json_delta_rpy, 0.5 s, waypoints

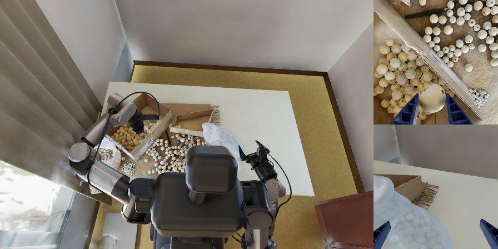R 334 -305 236, 92 29 -28, 31 -95 2, 101. L 399 295 276, 7 -16 -98, -98 -19 -4, 28. Camera -102 42 1315, 46 0 -89, 2 -100 1

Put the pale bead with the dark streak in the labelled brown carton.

{"left": {"position": {"x": 50.9, "y": 38.6, "z": -103.9}, "rotation": {"roll": -4.5, "pitch": -1.1, "yaw": 15.1}, "grip": 0.22}}
